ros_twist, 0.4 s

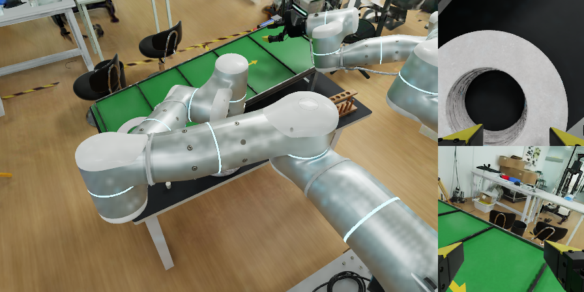R 938 -252 265, 75 57 -34, 65 -74 17, 85. L 550 181 96, 1 1 -100, -67 -74 -2, 60. Camera -86 567 958, 57 -31 -76, -49 -87 -1

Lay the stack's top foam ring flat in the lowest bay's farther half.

right_twist: {linear: {x: 0.000, y: 0.000, z: 0.000}, angular: {x: 0.00, y: 0.00, z: 0.00}}
right_gripper: {position: 0.085}
left_twist: {linear: {x: -0.015, y: -0.042, z: -0.035}, angular: {x: -0.01, y: 0.00, z: -0.02}}
left_gripper: {position: 0.060}
